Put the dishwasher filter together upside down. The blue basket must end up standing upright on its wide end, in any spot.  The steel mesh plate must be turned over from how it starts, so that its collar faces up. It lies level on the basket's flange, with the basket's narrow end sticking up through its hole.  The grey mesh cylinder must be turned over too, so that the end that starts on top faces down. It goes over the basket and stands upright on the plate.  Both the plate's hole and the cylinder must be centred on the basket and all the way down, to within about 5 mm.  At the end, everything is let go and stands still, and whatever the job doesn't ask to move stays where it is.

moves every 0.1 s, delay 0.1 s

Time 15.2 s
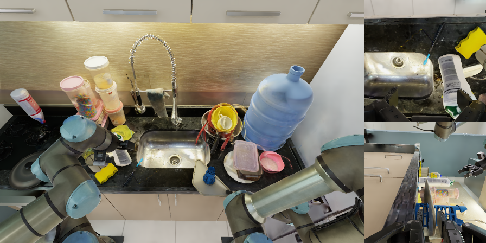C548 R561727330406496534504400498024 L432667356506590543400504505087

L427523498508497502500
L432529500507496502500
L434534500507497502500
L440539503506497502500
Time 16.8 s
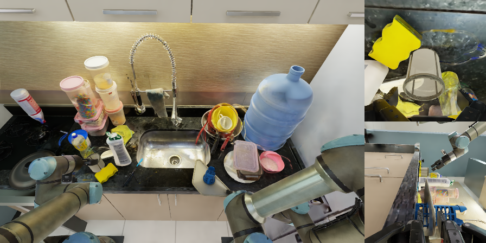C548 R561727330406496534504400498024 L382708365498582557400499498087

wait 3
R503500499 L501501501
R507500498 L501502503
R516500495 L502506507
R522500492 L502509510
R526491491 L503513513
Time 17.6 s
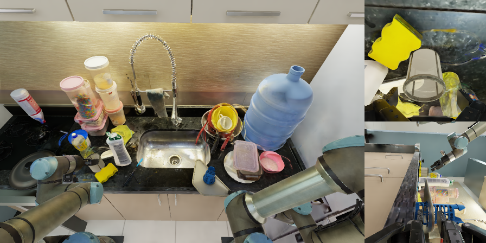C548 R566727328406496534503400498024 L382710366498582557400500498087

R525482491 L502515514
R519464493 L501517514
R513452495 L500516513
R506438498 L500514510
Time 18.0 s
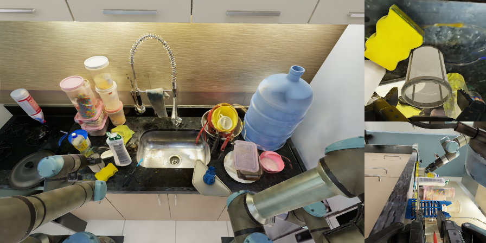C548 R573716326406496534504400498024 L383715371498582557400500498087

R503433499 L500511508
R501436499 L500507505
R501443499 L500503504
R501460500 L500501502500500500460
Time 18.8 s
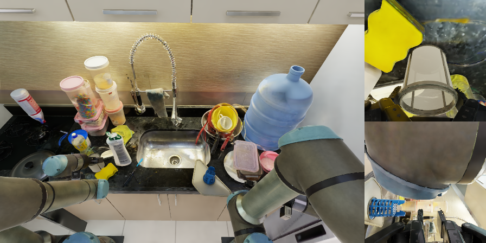C548 R574686325406496534504400498024 L383719373498582557400500498078

L500500500500500500460
hold
L500498500
L500495500
L500486498
L500479497
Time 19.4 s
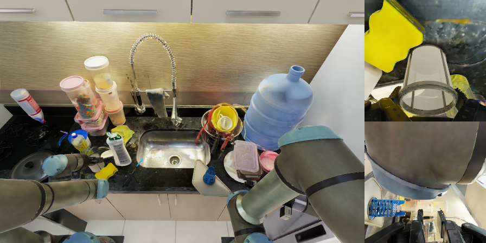C548 R574687325406496534504400498024 L383717373498582557400500498078

L500466491
L500458487
R500501503498499499540 L503447480501500499490
R500502505495498499540 L506444477
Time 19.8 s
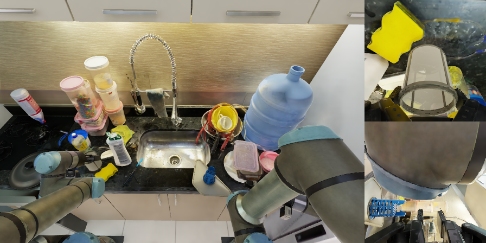C548 R574687325406496534504400498024 L383704369498582557400500498078

R499503513491495496540 L517444473501498497490
R497503519487493495540 L526446473501497496490
R493502530483490492536 L541452473501495493490
R490501536480490491523 L549456474501494492490
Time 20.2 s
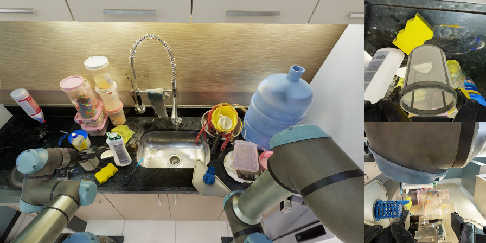C548 R573688331404506527498401513078 L391684359500582557400505494078

R484498544478489489510 L560463478500491488490
R479496547477489488500 L564466482500488485490
R471491548479490488500 L568474491500483479490
R467488548481491488500 L570478497501480474490
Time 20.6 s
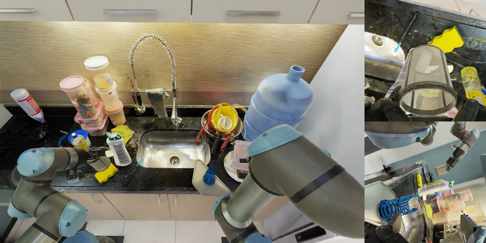C548 R566687348403524509481410539087 L414672352507582557404522480078

R461484544485493490500 L573486507501475468490
R459482542487493490500 L575490513501473464490
R455480536489495492500 L576495519501470461490
R453478534490495492500 L576497520500470460490
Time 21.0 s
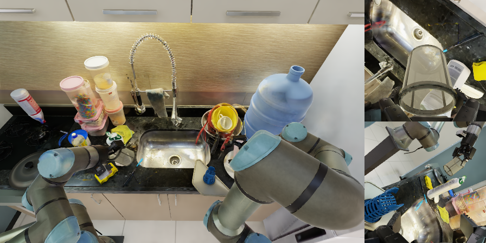C548 R552680363407537495466421551087 L440668355521575563434558453078

R450477528492497494500 L576497521500469459490
R448476525493496494500 L576497520500469459490
R447475520494497495500 L574498520500469460490
R446473518495497495500 L572498519500470462490
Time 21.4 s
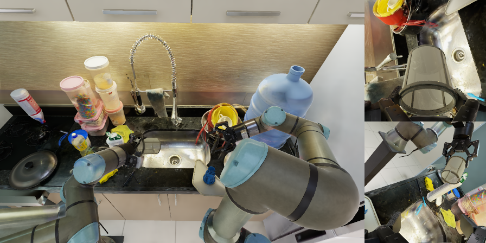C548 R533672372410543487458429557087 L468667363530561573493578438078

R449475513496498496500 L561498517500475468490
R452475511496498496500 L552498514500479473490
R461480507497498497500 L534498510500486481490
R467483505497498498500 L525499506500490487490
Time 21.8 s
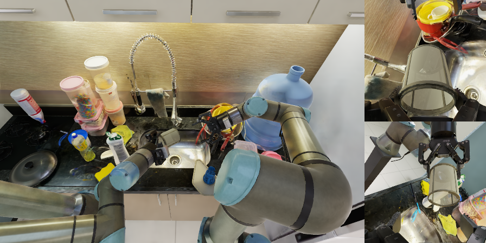C548 R516663376413546483453435560087 L487666368528551581538572442078

R478489503 L511499503501496494490
R484492502 L505499501500498498490
R493496501
R497498501
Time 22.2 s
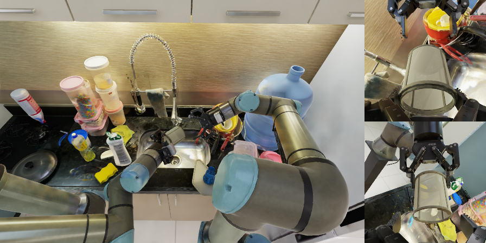C548 R510661377413546481452436561087 L490666369527549583543571444078

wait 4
R498501500
R496502500
R490505499
R486508498
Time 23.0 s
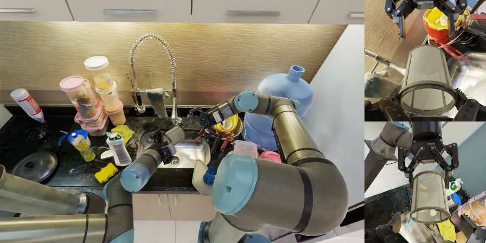C548 R508661378413546481452436560087 L490666369527549583543570444078

R481511496
R479512496
R478512495
R478511495
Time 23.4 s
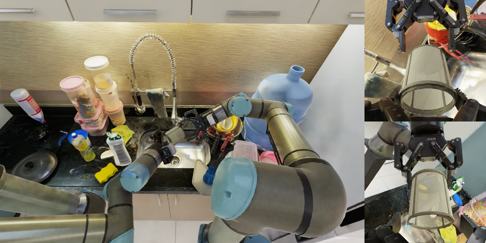C548 R501665376413546481452436560087 L490666369527549583543570444078

R482510495
R485508496
R491505497
R494503498
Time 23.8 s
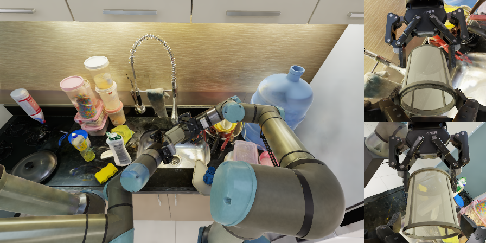C548 R496667375413546481452436560087 L490666369527549583543570444078

R497502498500500500460
R498501499500500500460
R499501499500500500460
R500501499500500500460
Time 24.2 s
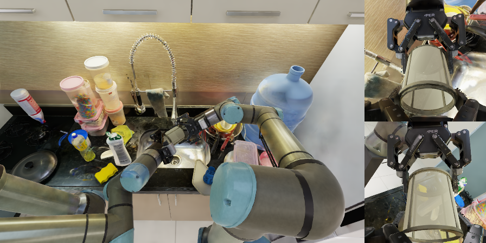C548 R495668375413546481452436560078 L490666369527549583543570444078

R500501499500500500460
R500501499500500500460
hold
hold
L501500500501500499514
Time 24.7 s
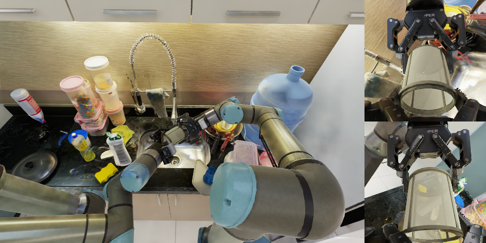C548 R495668375413546481453436560078 L490666369527549583543570444078

L501500500501500499509
L499498496500500499509
L498496493500500501508
L494489484
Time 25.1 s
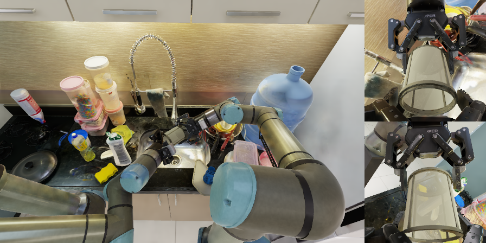C548 R495668375413546481453436560078 L489665368528549583544570444087

L491484478
R504499499504499500490 L486479474
R508498497508497500490 L483479474
R518497494518494501490 L485482481
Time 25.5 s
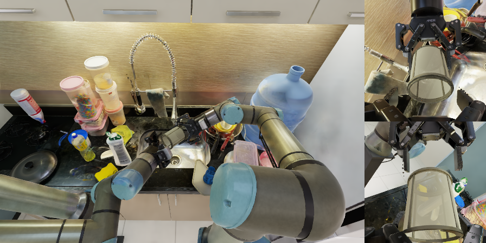C548 R496668374414547482452433557078 L485659360527549583543571444087

R524497491524491501490 L489486488
R535496487535487501490 L495493496
R539496484542484500490 L498497498
R543497480547481499490
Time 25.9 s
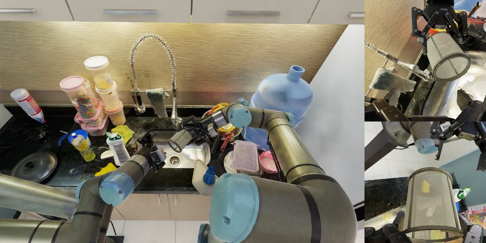C548 R507667370416552489447418520077 L482655356527549583543571444087

R542499478548480498490
R541502477548479496490
R539504476548478495490
R535507475546477492490
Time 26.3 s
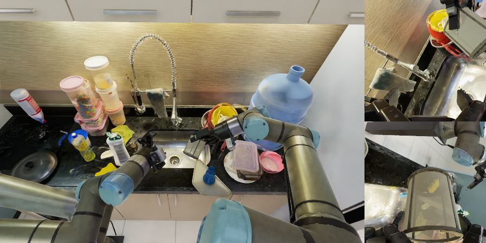C548 R521667361419559501446428457077 L482655356527549583543571444087

R533509475545476490490
R530513476543476489490
R528515477541476488490
R522520481533480489490
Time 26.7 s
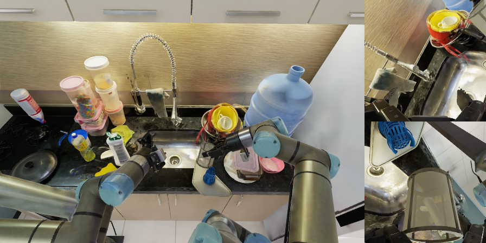C548 R532671353426566512460471413077 L482655356527549583543571444087

R517522484527483490490
R511522491517489494490
R507519494511493496490
R503514498504497498490
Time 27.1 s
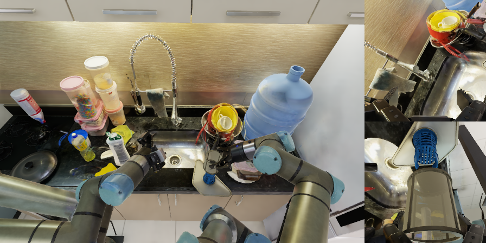C548 R537679348430569518474498404077 L482655356527549583543571444087

R502511499
R501505500
R500503500
hold
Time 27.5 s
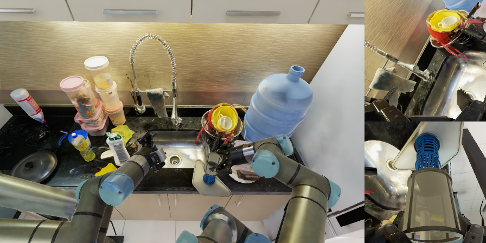C548 R537681348431570518475500403077 L482655356527549583543571444087

hold
R501502501
R501503501
R502509501
R503514501
R503524501
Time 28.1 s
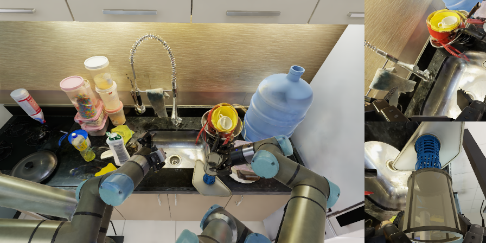C548 R538684348431570518475500403077 L482656356527549583543571444087

R502529501
R501534500
R501536500
R501536500
